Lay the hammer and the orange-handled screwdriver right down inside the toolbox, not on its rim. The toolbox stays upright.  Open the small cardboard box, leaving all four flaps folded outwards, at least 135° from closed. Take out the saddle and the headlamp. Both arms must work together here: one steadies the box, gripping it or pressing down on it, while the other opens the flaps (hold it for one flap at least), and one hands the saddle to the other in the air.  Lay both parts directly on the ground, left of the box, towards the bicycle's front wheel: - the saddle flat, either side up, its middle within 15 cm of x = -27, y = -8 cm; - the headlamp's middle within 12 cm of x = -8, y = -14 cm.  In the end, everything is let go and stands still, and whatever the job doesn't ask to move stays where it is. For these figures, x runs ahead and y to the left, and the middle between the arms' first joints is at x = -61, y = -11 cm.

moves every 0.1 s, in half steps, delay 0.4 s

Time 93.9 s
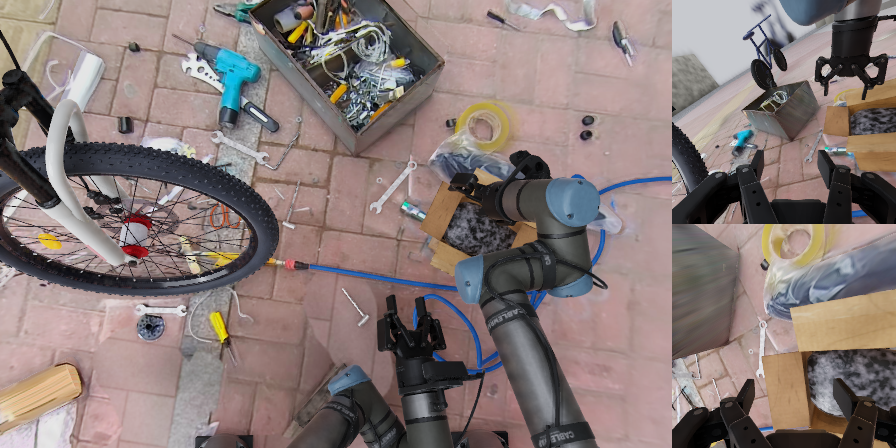C583 R569756296479597516579526444087 L530733247491530595588547494065

R504498497
hold
hold
hold
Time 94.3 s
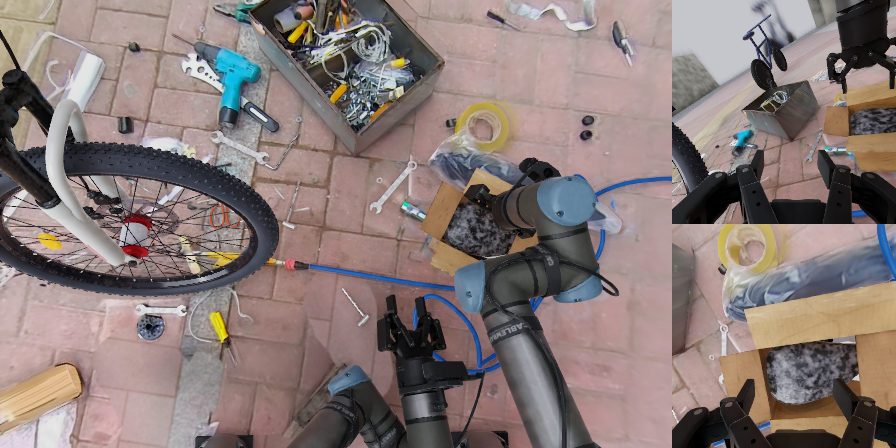C583 R577754290495599509581509442087 L530733247491530595588547494065

R507508495495500495500
R527520483487498484500
R556534465476496468500
R580540450467492455500
R595534441461490446500
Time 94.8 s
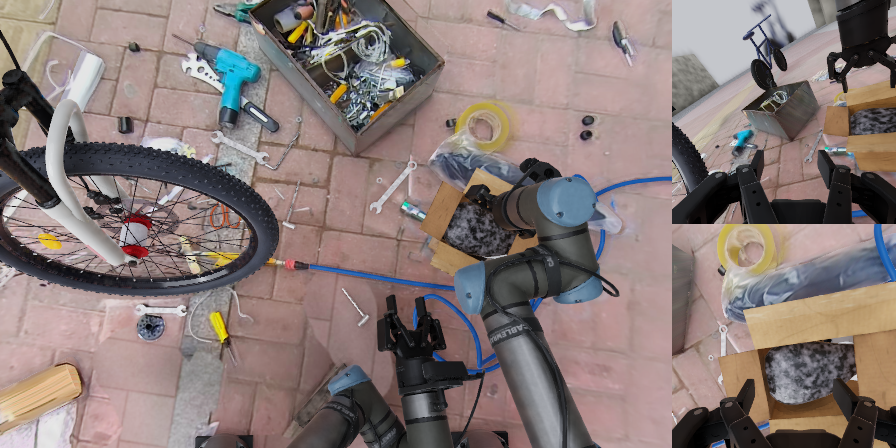C583 R577754290495600509581509442087 L530733247491530595588547494065

R599520443461486444500
R592504450464484448500
R575492464469484457500
R547490479480488471500
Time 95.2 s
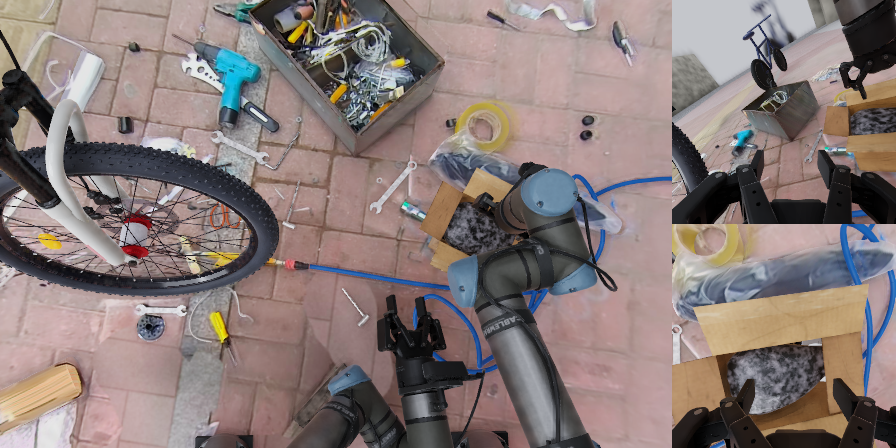C583 R590760282520598491581478446087 L530733247491530595588547494065

R521496492492494487500
R504500497
hold
hold
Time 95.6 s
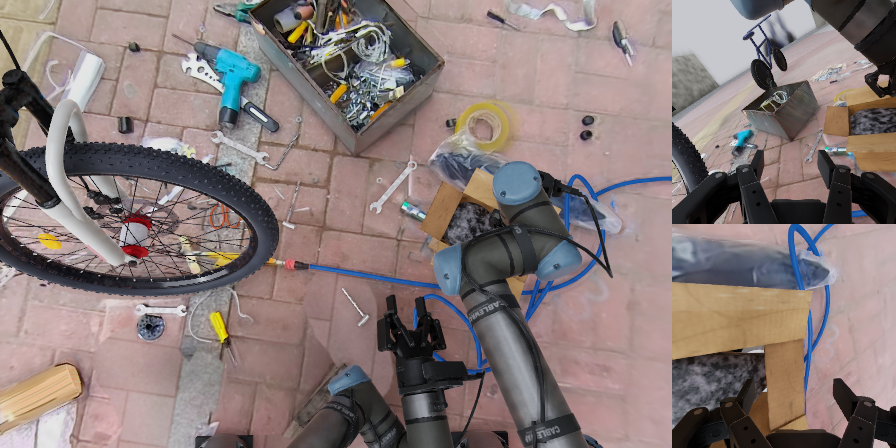C583 R604759274548584476575446461087 L530733247491530595588547494065

hold
R500514500
R502526500
R502536500
R502534500
R502522500
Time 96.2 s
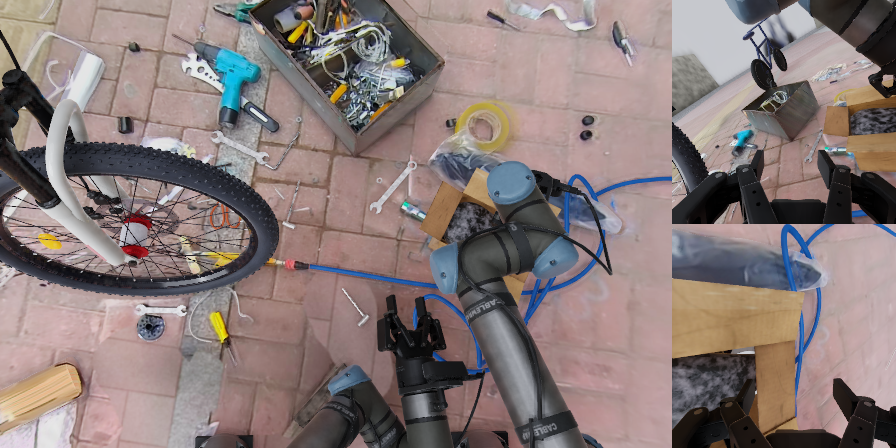C583 R605759274549584476575445462087 L530733247491530595588547494065

R502510502
R511502496
R521502490
R519490490
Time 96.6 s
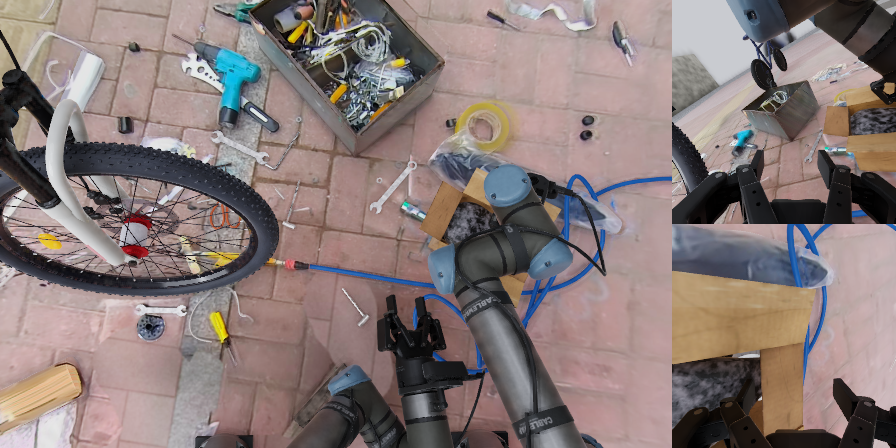C583 R605765274549584476575446462087 L530733247491530595588547494065

R511476496
R504476499
R508478499
R511476496
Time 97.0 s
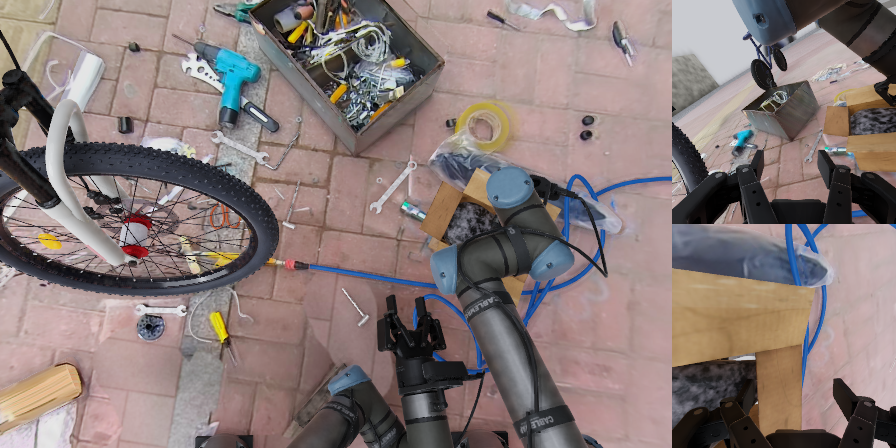C583 R607765273549584475575445462087 L530733247491530595588547494065

R511478496
R513478495
R515480495
R521474492
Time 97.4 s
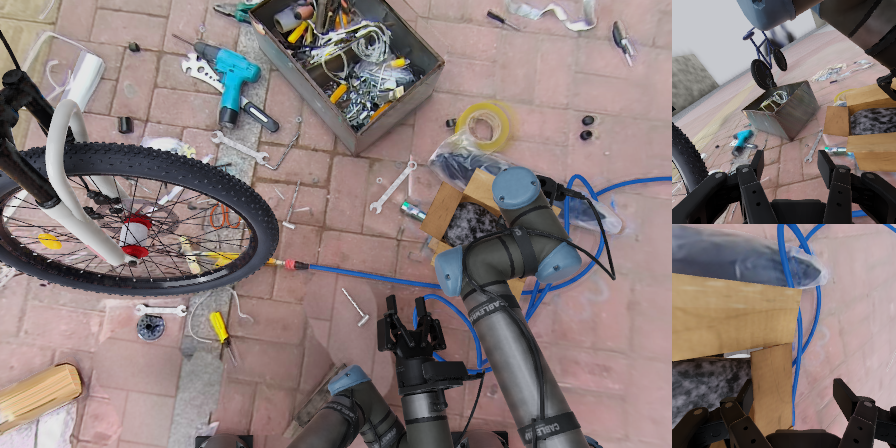C583 R608762272549584475575445462087 L530733247491530595588547494065

R517478493
R519480492
R523482492
R526482489
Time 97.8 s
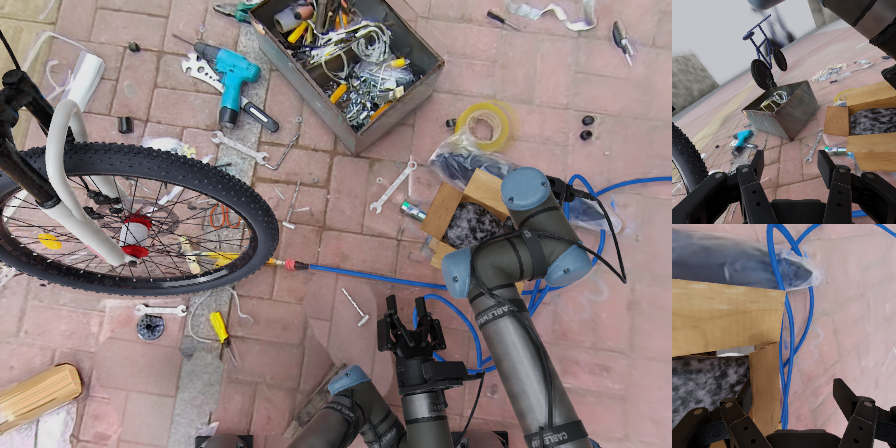C583 R611758271549584475575445462087 L530733247491530595588547494065

R528482487
R526484485
R521488490
R521496490
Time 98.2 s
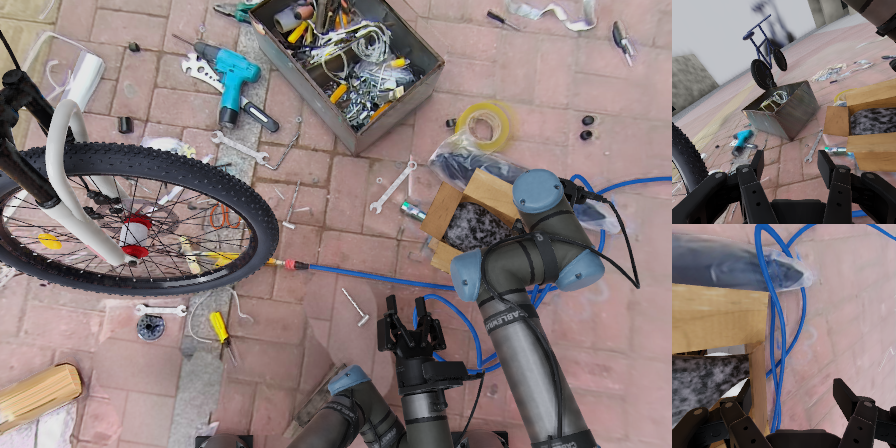C583 R614754269549584475575445462087 L530733247491530595588547494065

R524502489
R530504486
R530504486
R530504484
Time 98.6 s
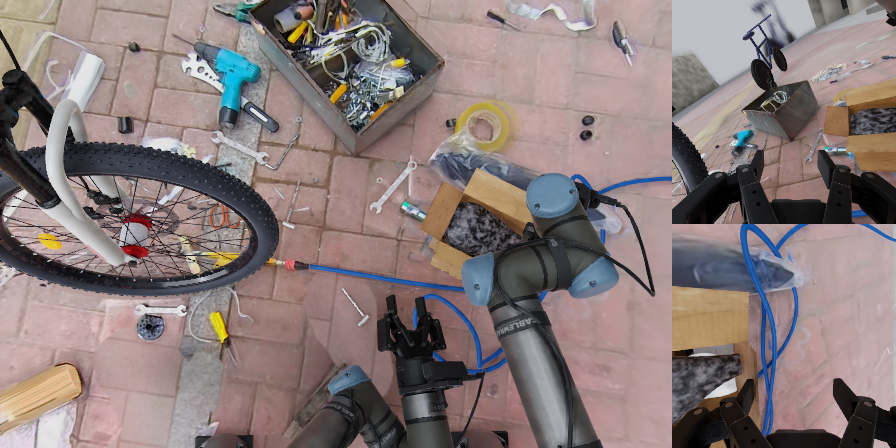C583 R618752267549584475575445462087 L530733247491530595588547494065

R526504487
R522510490
R521516492
R521520490
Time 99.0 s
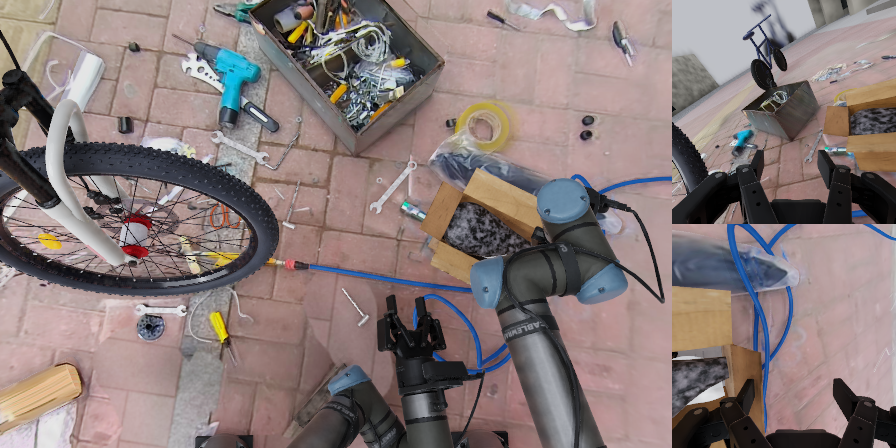C583 R623752265549584475575445462087 L530733247491530595588547494065

R519518490
R515516491
R515514493
R513514493
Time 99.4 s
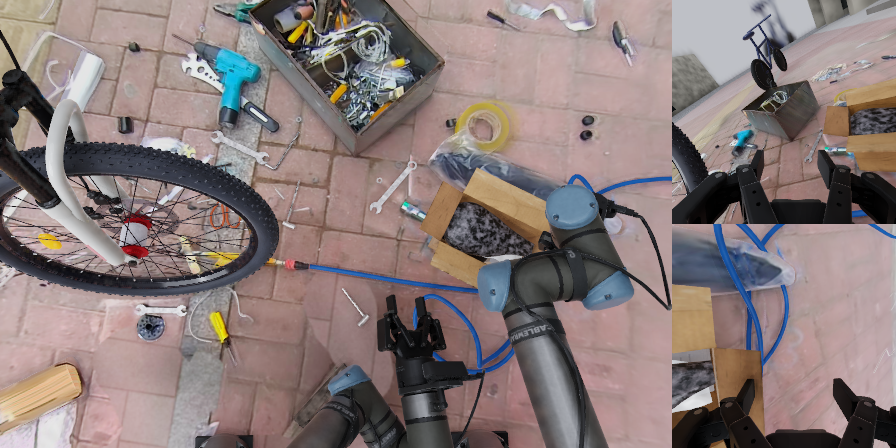C583 R628755263549584475575445462087 L530733247491530595588547494065

R509508496
R504504499
R496488503500500500467
R493478505500500500467
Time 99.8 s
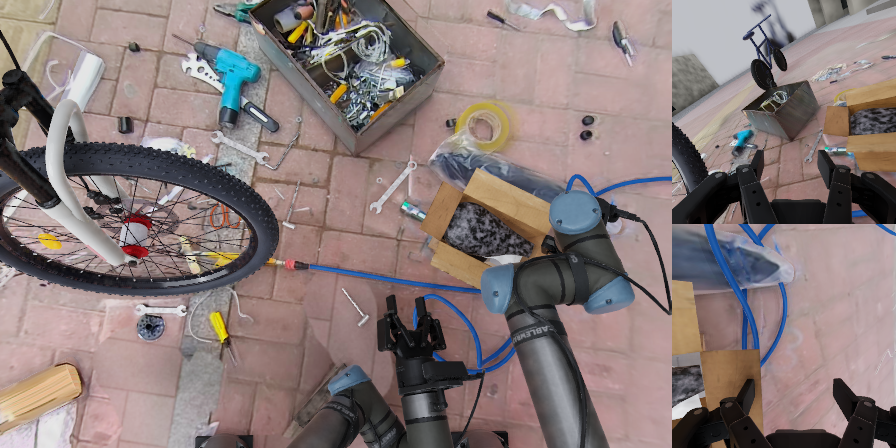C583 R630757261549584475575445462087 L530733247491530595588547494065

R489468508500500500467
R489468508500500500484
R489470506
R493482503
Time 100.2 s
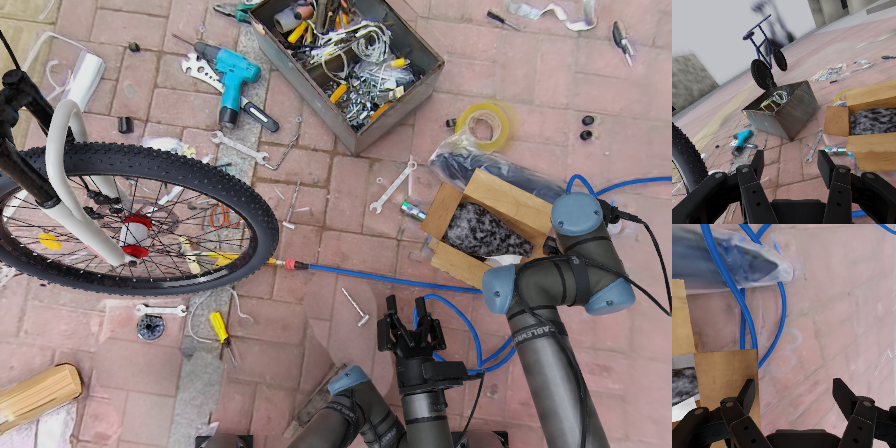C583 R630757261549584475575445462069 L530733247491530595588547494065

R496492503
hold
hold
hold
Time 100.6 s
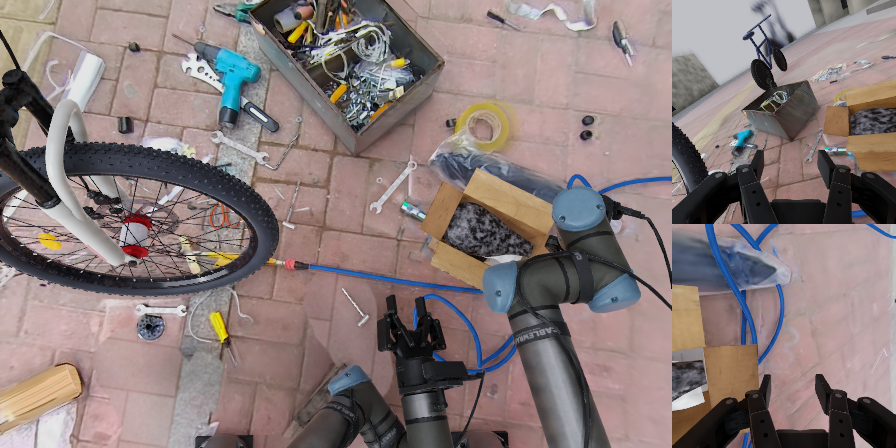C583 R628752262549584475575445462054 L530733247491530595588547494065

hold
R500502500502502500500
R496504503506506501500
R491510504513514502500
R483514505521524502500
R479520506527532501500
R475520509531540502500
R472522511534544506500
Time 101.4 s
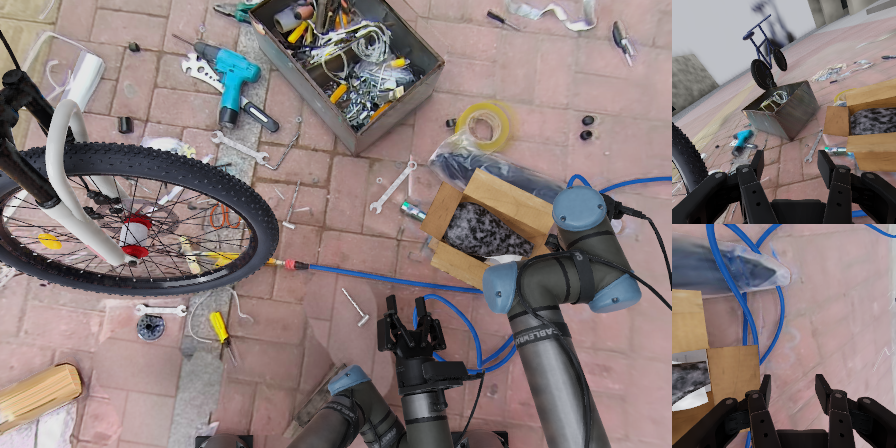C583 R628752263548584476574446459054 L530733247491530595588547494065

R466522513538550509500
R464524513538554509500
R462522513539558511500
R460520516537558513500
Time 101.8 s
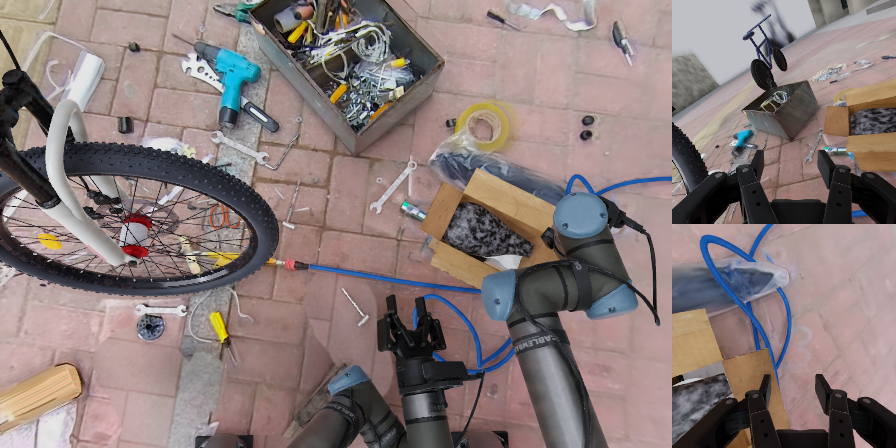C583 R623756265541589482562458433054 L530733247491530595588547494065

R460516516537558515500
R460512516534558518500
R460510514532556518500
R462508513530552521500
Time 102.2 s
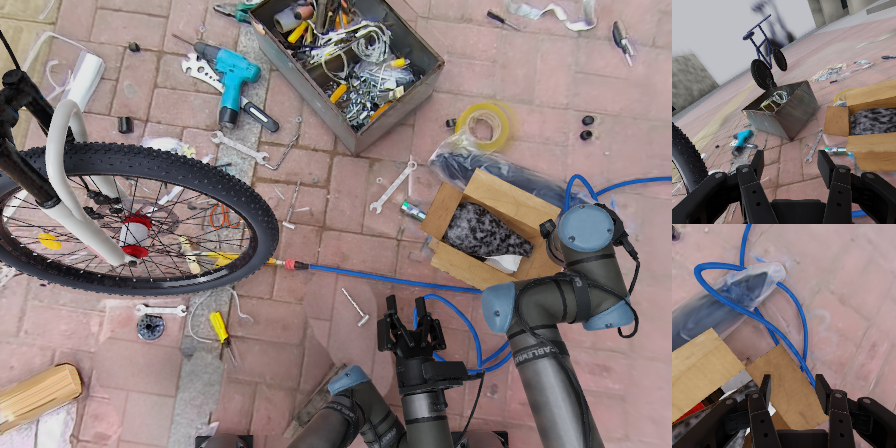C583 R617759267532594491539478411054 L530733247491530595588547494065

R465506511526548520500
R469502510522544518500
R473500509517538517500
R477500506515530515500
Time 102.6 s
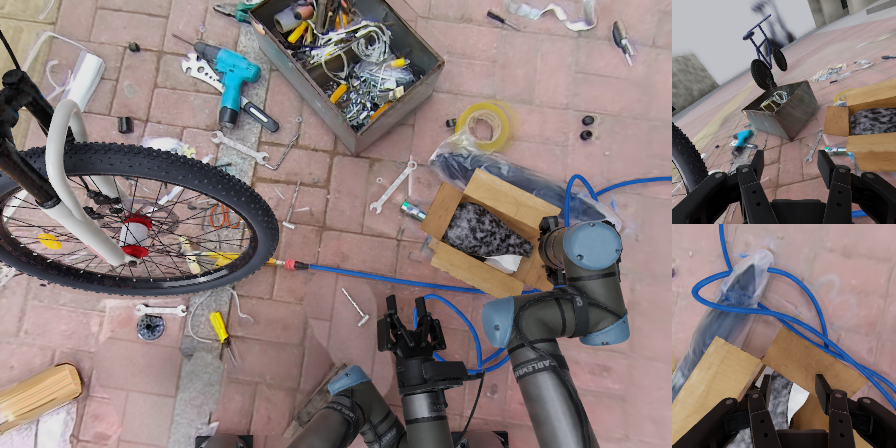C583 R610761270520598503506502400054 L530733247491530595588547494065

R482500503510522512500
R492500500505514507500
R498500500502506502500
hold
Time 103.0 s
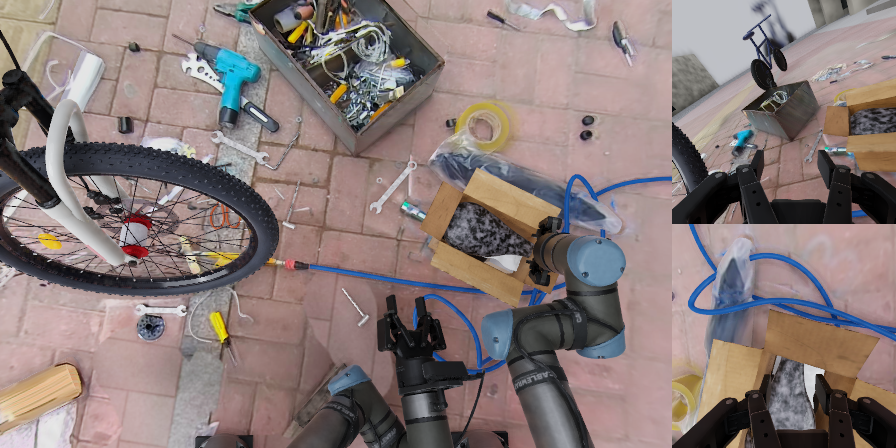C583 R604761272510599513477515404054 L530733247491530595588547494065

hold
hold
hold
R502514500496502503500
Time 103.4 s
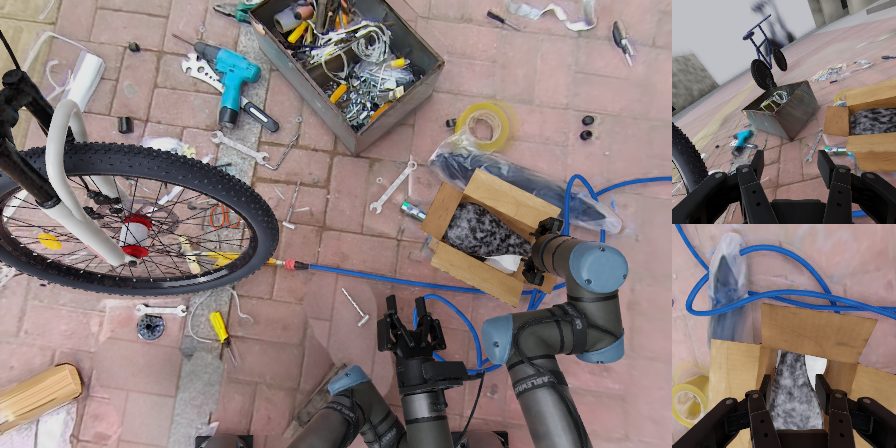C583 R603761273508599515470517406054 L530733247491530595588547494065

R504524499494504503500
R506530501493506503500
R505526503
R503524506
R503524504
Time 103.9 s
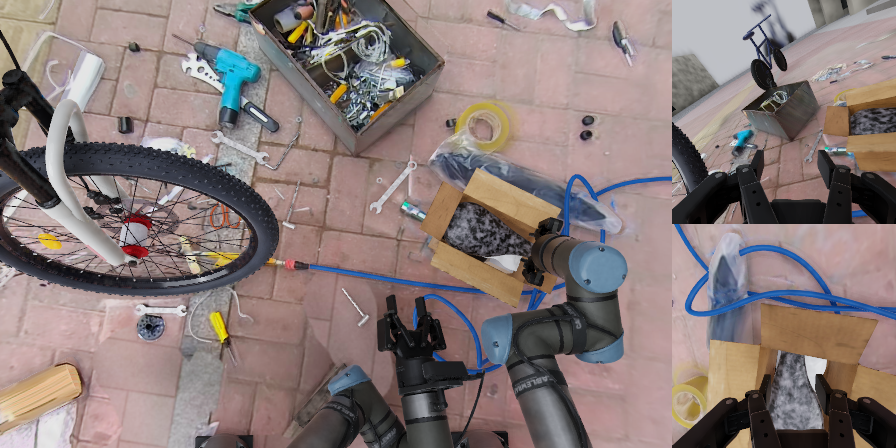C583 R603762272507599514470516406054 L530733247491530595588547494065

R502524502
R502522502
R500518502
R502516502
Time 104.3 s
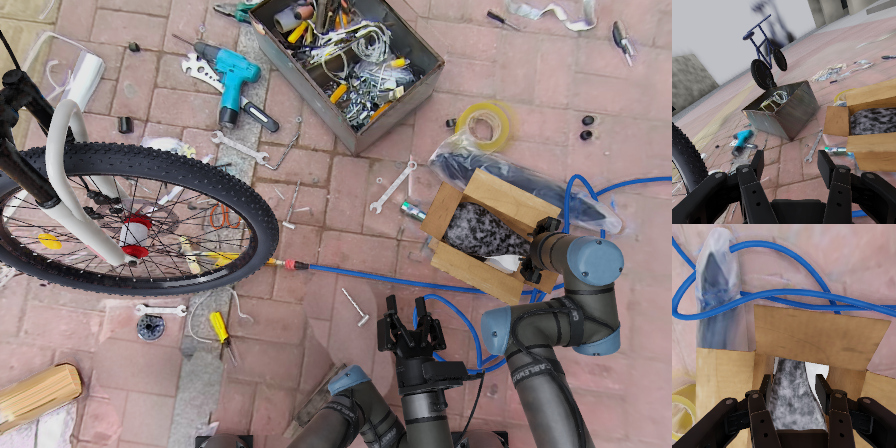C583 R603767273507599512468514406054 L530733247491530595588547494065

R502516500
R502516500
R500514500
R500512502
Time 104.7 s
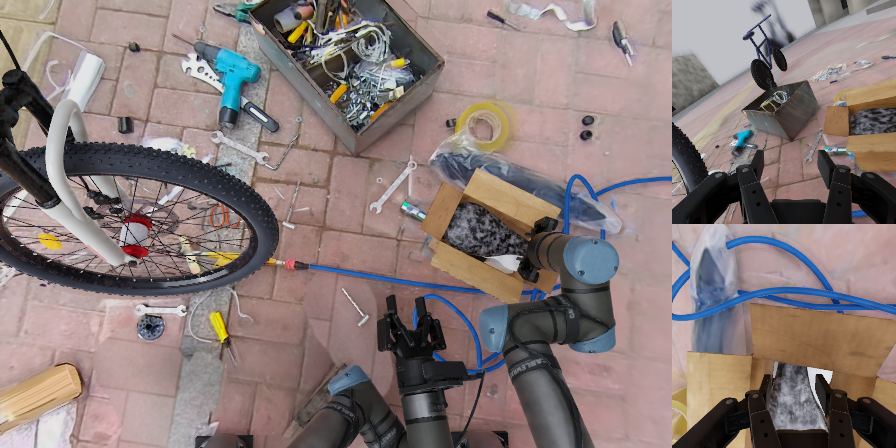C583 R604770273507599512468514406054 L530733247491530595588547494065

R500512502
R502512500
R502510500
R502508500
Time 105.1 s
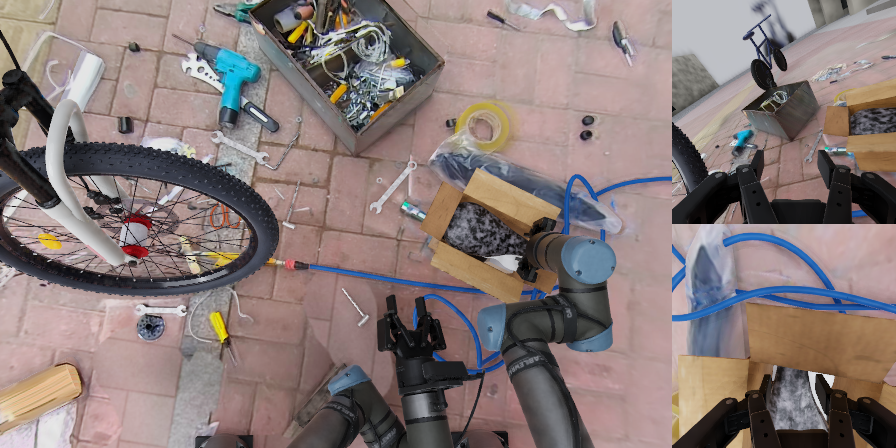C583 R604772274507599512468514406054 L530733247491530595588547494065

R500508500
R500508500
R500508500
R500508500
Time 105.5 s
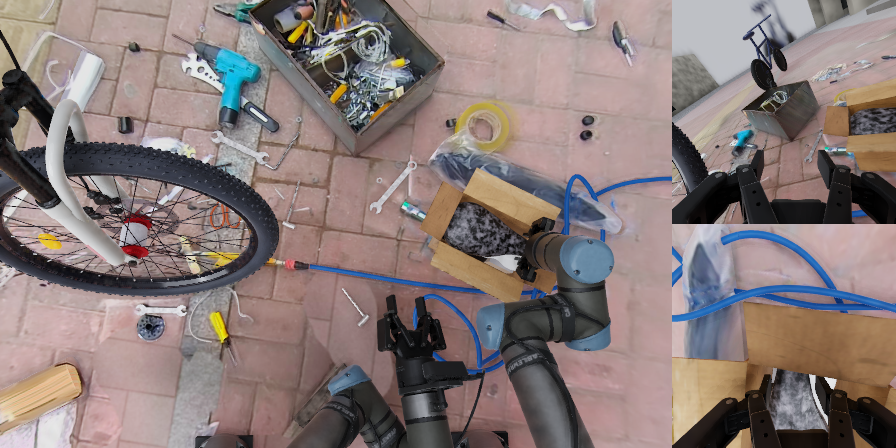C583 R604774274507599512468514406054 L530733247491530595588547494065

R500508500
R500508500
R502508500
R502506500
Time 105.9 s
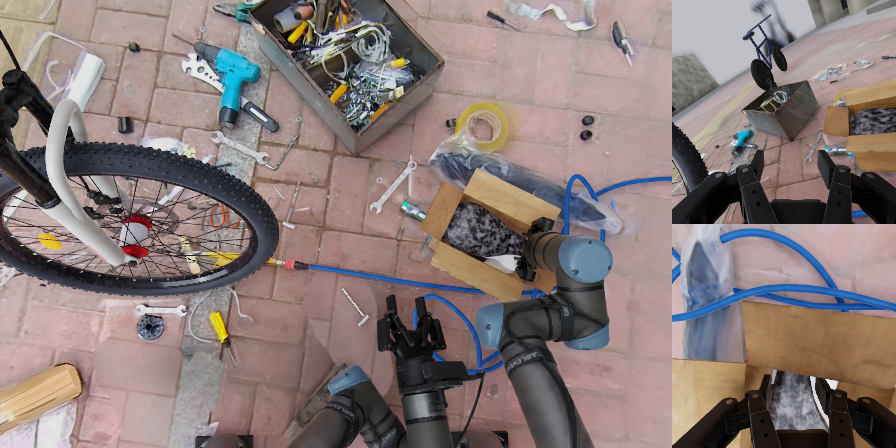C583 R604775274507599512468514406054 L530733247491530595588547494065

hold
R500502500500500500460
R500504500500500500460
R500502500500500500460
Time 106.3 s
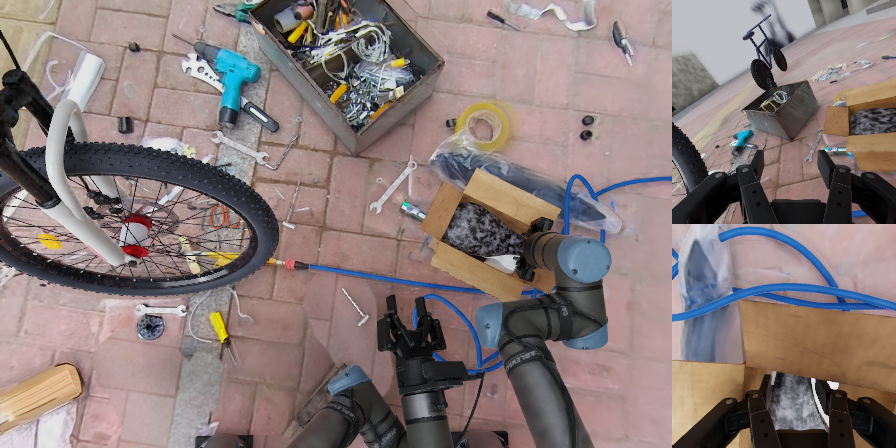C583 R604776274507599512468514406054 L530733247491530595588547494065

R500500500500500500460
R500498500500500500460
R500498500500500500460
hold
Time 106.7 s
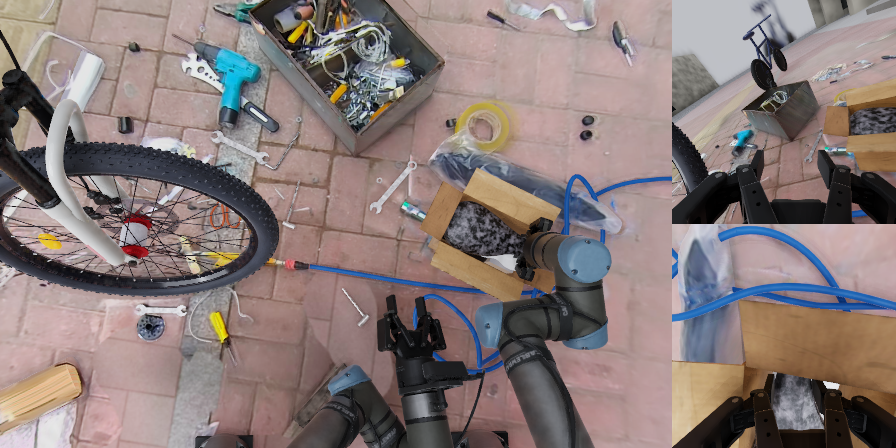C583 R604776274507599512468514406045 L530733247491530595588547494065

hold
R502488500497500493490
R502476500491500485490
R502464500490500479490
R502464500490500481490
R500464500492500481490
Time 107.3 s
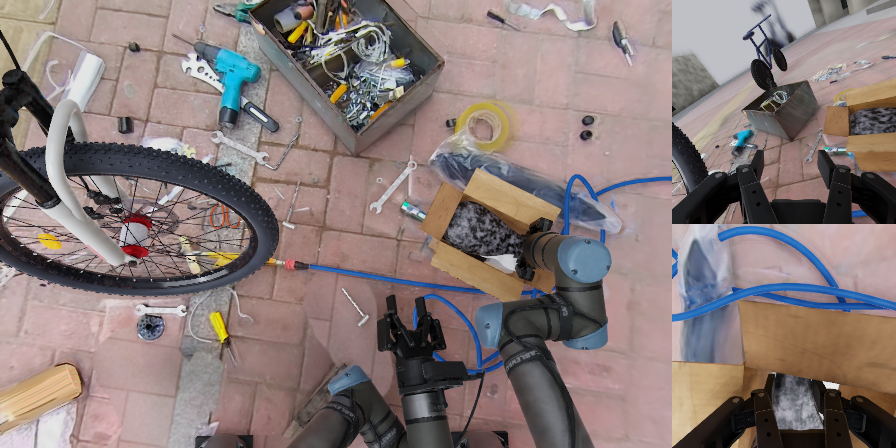C583 R604776274507599512468513406045 L530733247491530595588547494065

R498466502490500479490
R497464505490500479490
R497468505490500479490
R497468505490500481490
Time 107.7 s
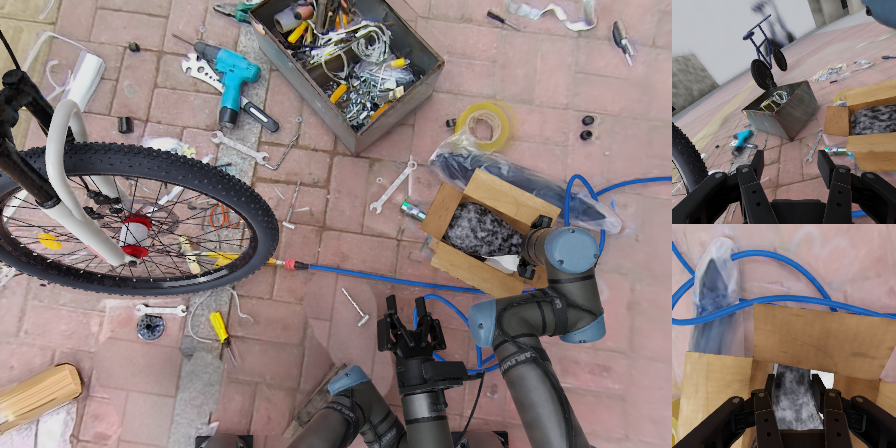C583 R605771273518598506469511406045 L530733247491530595588547494065

R494470503490500479490
R493468503490500479490
R493470503490500479490
R491470506490500481490
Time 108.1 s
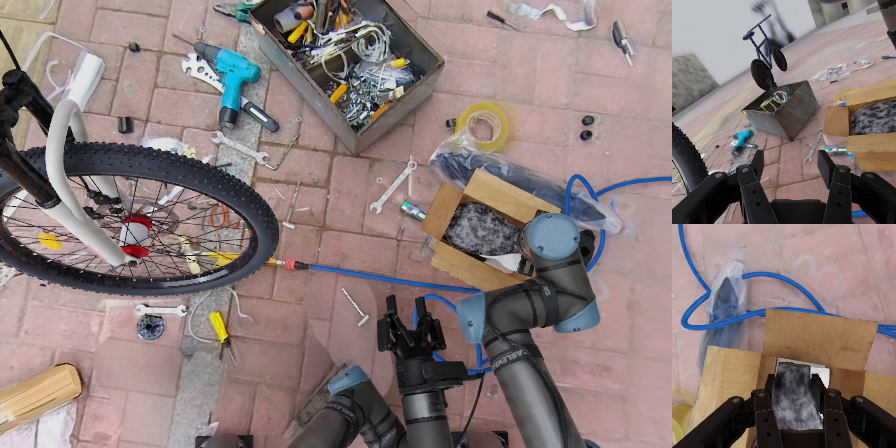C583 R604765274530595500471509405045 L530733247491530595588547494065

R491470508490500479490
R487470508490500479490
R489472508490500479490
R487474507490500481490
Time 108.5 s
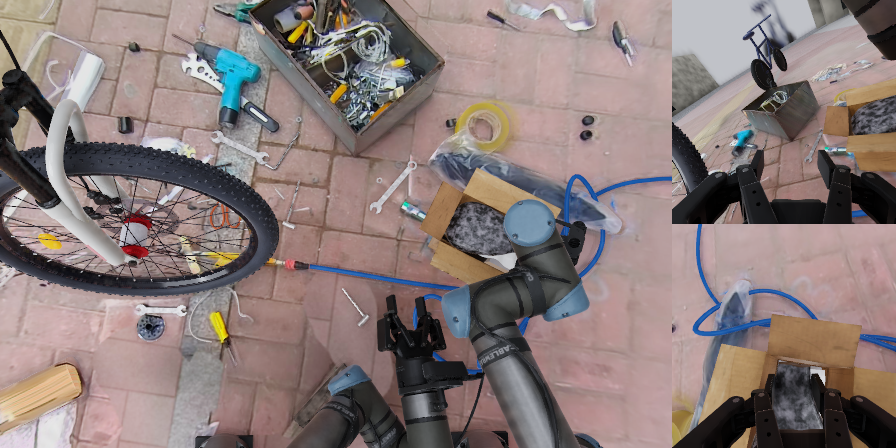C583 R603759274542591494472506404044 L530733247491530595588547494065

R487472508490500479490
R485472509490500479490
R485474509490500479490
R483476509492500481490
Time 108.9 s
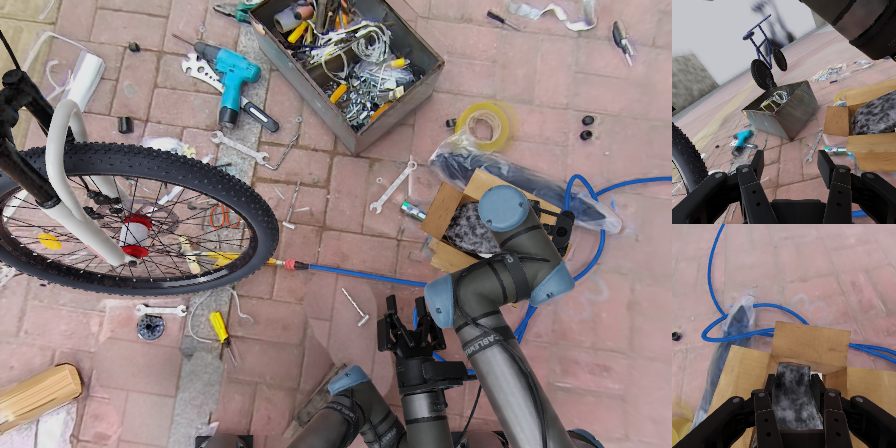C583 R601754275553584488472504404044 L530733247491530595588547494065

R481476510490500479490
R480476512490500479490
R482478512490500481490
R483478509493500483490
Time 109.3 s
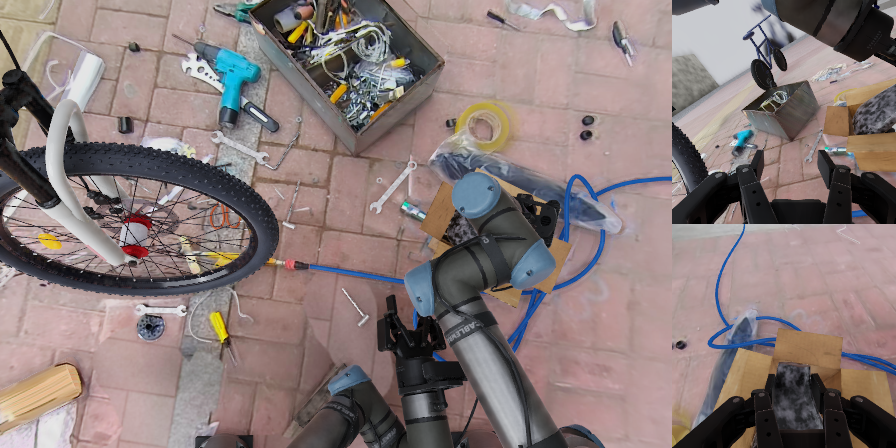C583 R599749276563576483472501404044 L530733247491530595588547494065

R485474509493500485490
R483472509493498485490
R484472511493498485490
R485474509493500487490
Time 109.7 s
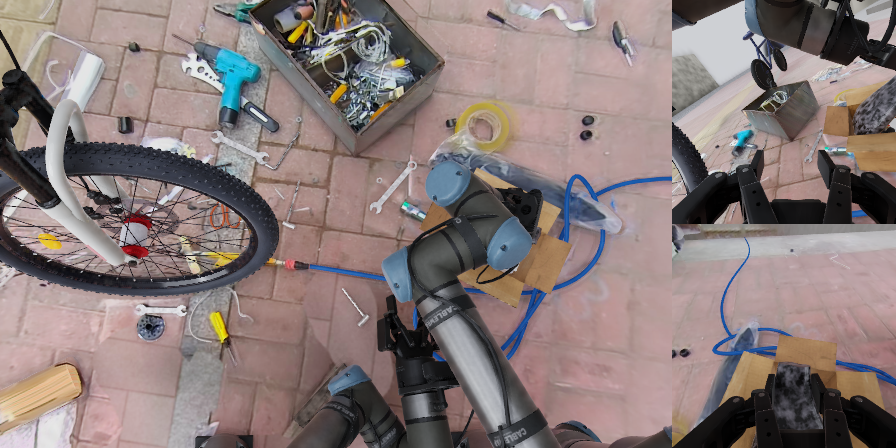C583 R596744278571567478472499404044 L530733247491530595588547494065

R487472508494500489490
R489470506496500491490
R489470506496500491490
R491470506497500493490
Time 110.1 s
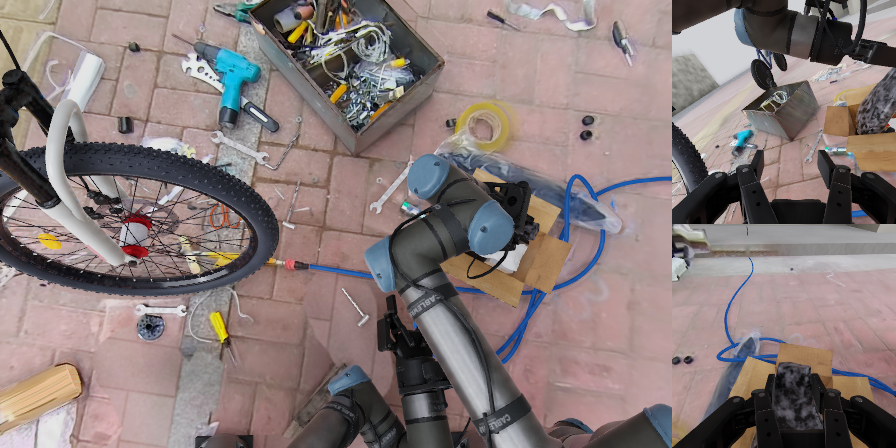C583 R593739280577559476473497404044 L530733247491530595588547494065

R491470506497500493490
R489468506497500493490
R489468506496500491490
R491476506497500493490
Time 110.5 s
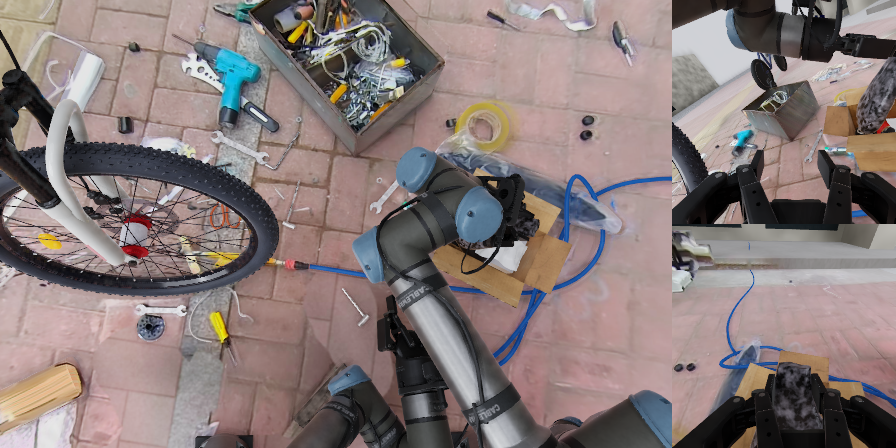C583 R591733281581553474472495404044 L530733247491530595588547494065

R495488505
R498498502
hold
hold
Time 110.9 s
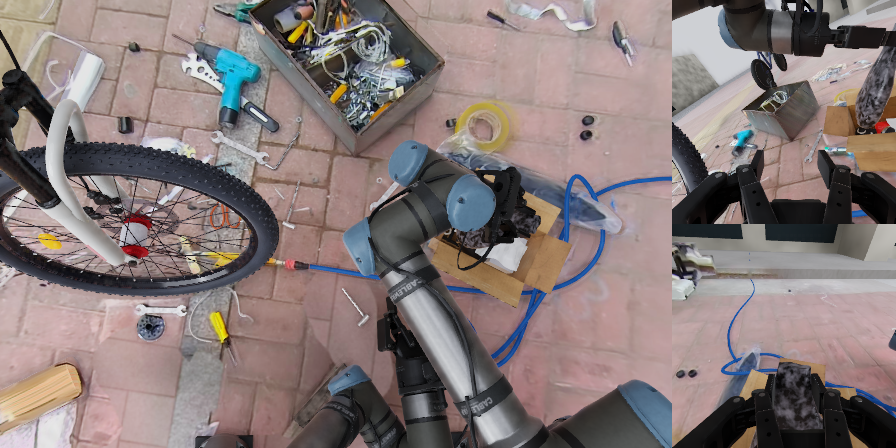C583 R589728281583548473472494404044 L530733247491530595588547494065

hold
R472484493500494502490
R425454478499482504490
R406438467497476505490
R437456477497484505490
R480484492
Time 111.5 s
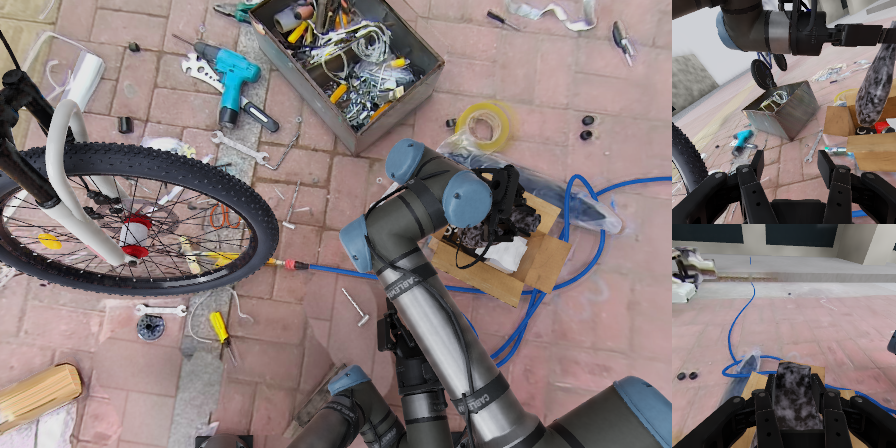C583 R589727282584547473472494404044 L530733247491530595588547494065

hold
hold
hold
R477498498502494500490
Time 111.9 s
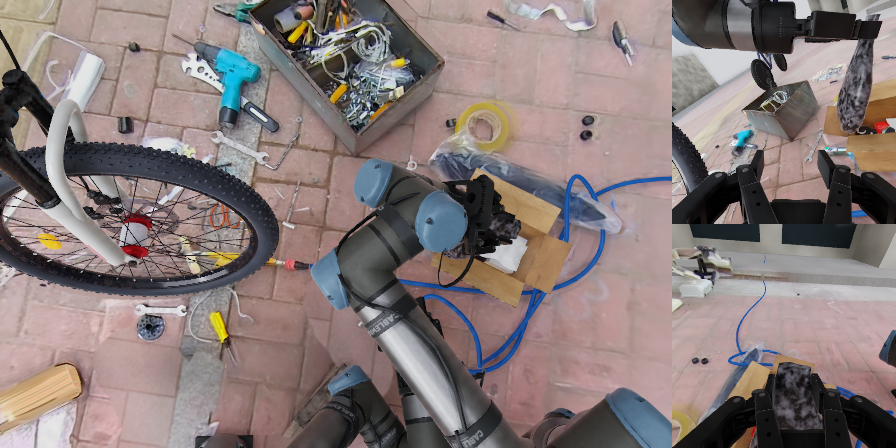C583 R577719277585549481483492402043 L530733247491530595588547494065

R423494490502482498490
R355488474501466496490
R315484456501458494490
R319484449503458495490
R372488457504470497490
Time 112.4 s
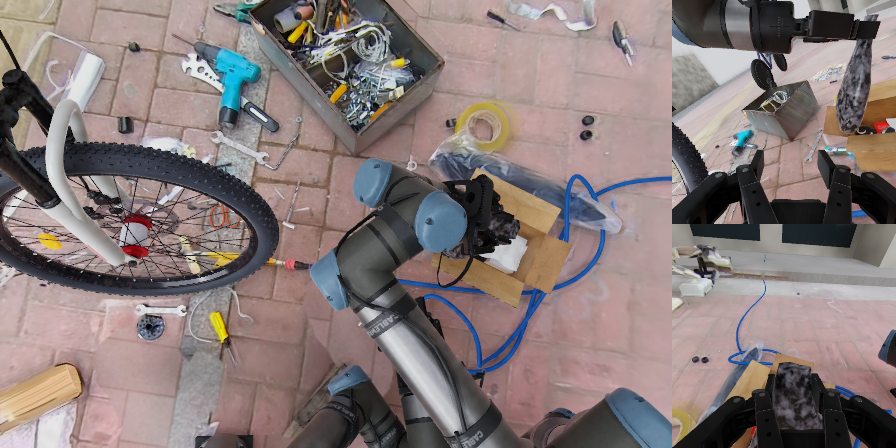C583 R572719277586549484486493401043 L530733247491530595588547494065

R439492477502484500490
R486496492
hold
hold
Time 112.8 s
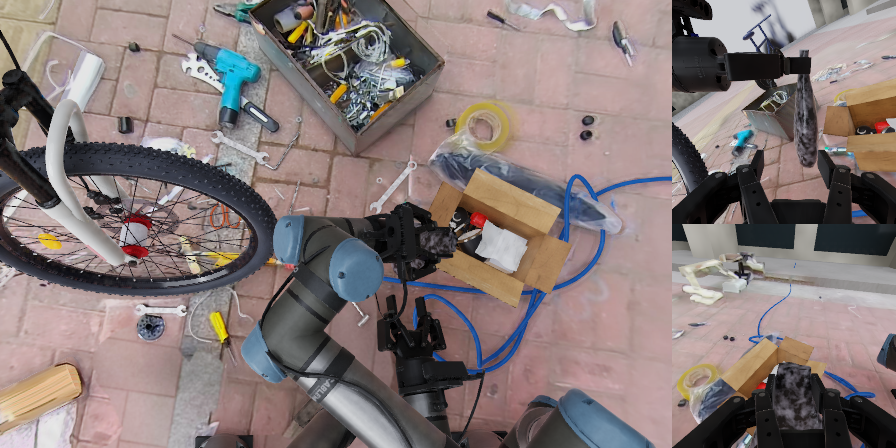C583 R544717270588547504508494401043 L530733247491530595588547494065

hold
L498512535499498494500
L491532601501498486500
L484538629503498481500
L486526588502500487500
L495508527
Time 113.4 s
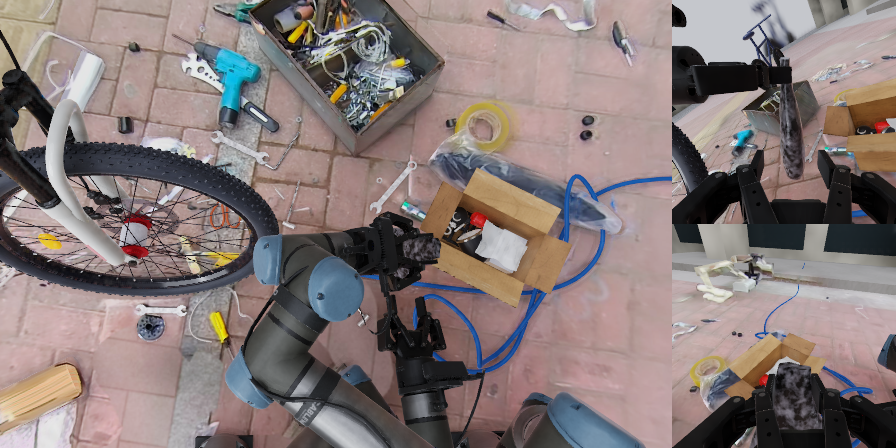C583 R540716268588546508512494401043 L530733247491530595588547494065

hold
hold
hold
L500498500500500500460
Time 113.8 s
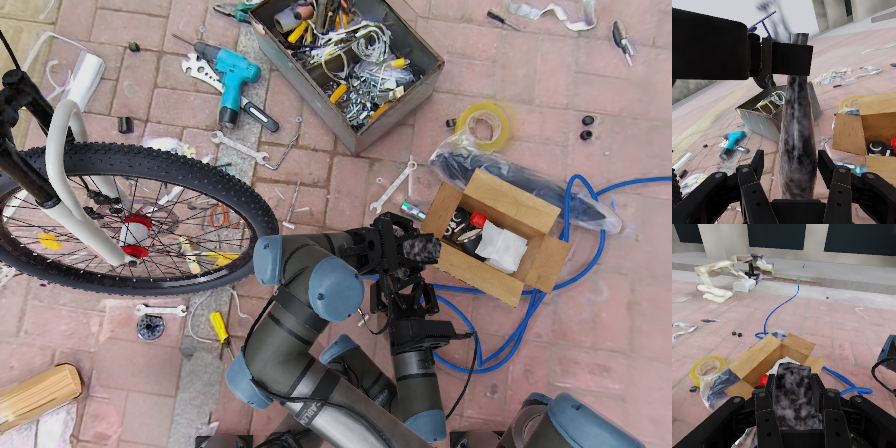C583 R540716268588546508512494401043 L528738264493530595592539495065

L500496500500500500460
R500498500 L500496500500500500460
L500496500500500500460
L500496500502500500467
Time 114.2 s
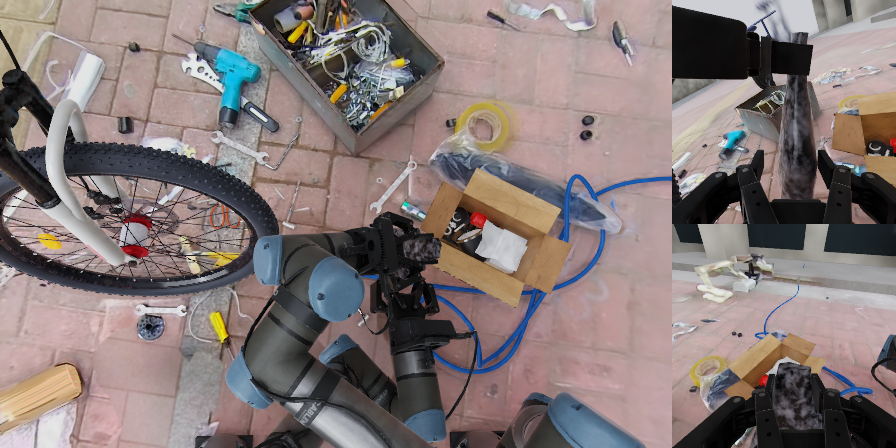C583 R540716268588546508512494401043 L528738264493530595592539495065

L500496500502500500474
L500496500502500500475
L500498500500498500476
L498498500500498500477
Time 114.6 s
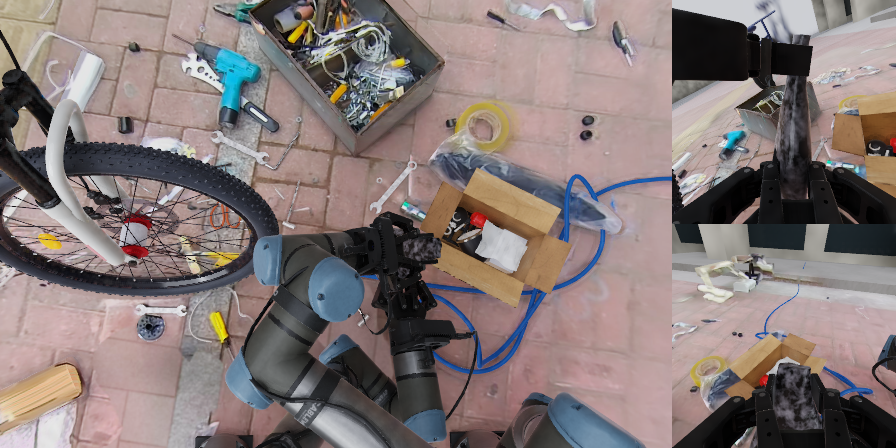C583 R540716268588546508512494401043 L528738264493530595592539494025

R500498500500502500540 L498498500500498500477
R500496500500502500540
R500496498500502500540
R498500500500500500536 L500500502500500500480
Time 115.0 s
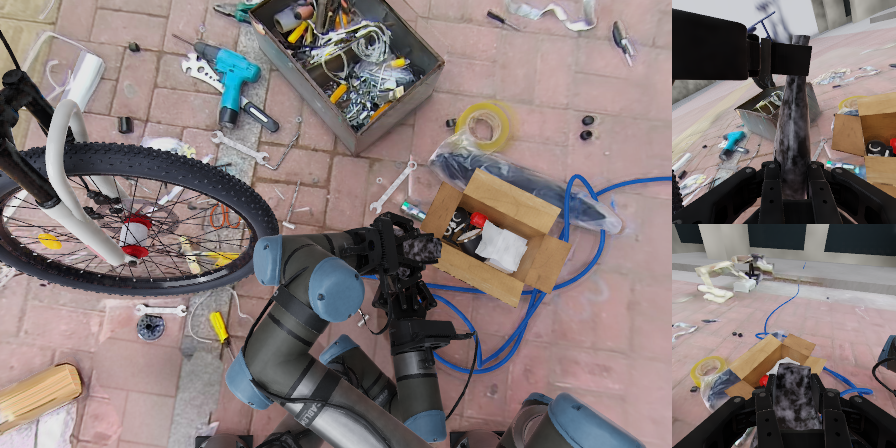C583 R540716268588546508513494401043 L528738264493530595592539495023

R498502500500500500523 L500500500500500500483
R498500500500500500510 L500500500500500500483
R498500502 L502500500500500500483
R498500500
